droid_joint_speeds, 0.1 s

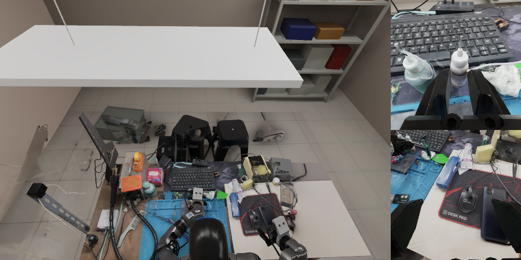R joints 13 -35 -70 -49 14 76 84, 161 -276 187, 75 32 -58, 36 -93 -5, 82. L joints -46 18 -42 9 -53 28 51, 384 10 49, 86 -11 -50, -13 -99 -1, 18. Camera -96 58 1098, 68 -4 -73, -4 -100 1

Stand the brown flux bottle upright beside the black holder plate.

[0.00, 0.00, 0.00, 0.00, 0.00, 0.00, 0.00, 0.00, 0.00, -0.03, 0.00, 0.03, 0.03, -0.06, 0.00, 1.00]
